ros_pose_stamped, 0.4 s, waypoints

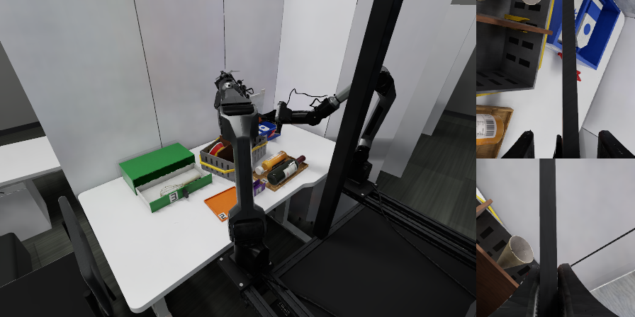R 373 -140 233, 91 36 -21, 39 -56 73, 8. L 402 -49 284, 28 -68 -68, 39 -57 73, 34. Camera -306 599 662, 64 -55 -54, -65 -76 0
right_pose: {position: {x: 0.3734, y: -0.1400, z: 0.2327}, orientation: {x: 0.636, y: 0.447, z: 0.613, w: 0.145}}
right_gripper: {position: 0.0079}
left_pose: {position: {x: 0.4018, y: -0.0488, z: 0.2841}, orientation: {x: 0.883, y: 0.245, z: 0.051, w: 0.397}}
left_gripper: {position: 0.0343}

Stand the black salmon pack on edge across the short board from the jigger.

right_pose: {position: {x: 0.3734, y: -0.1400, z: 0.2327}, orientation: {x: 0.636, y: 0.447, z: 0.612, w: 0.145}}
right_gripper: {position: 0.0000}
left_pose: {position: {x: 0.4120, y: -0.0594, z: 0.2730}, orientation: {x: 0.880, y: 0.250, z: 0.063, w: 0.398}}
left_gripper: {position: 0.0352}
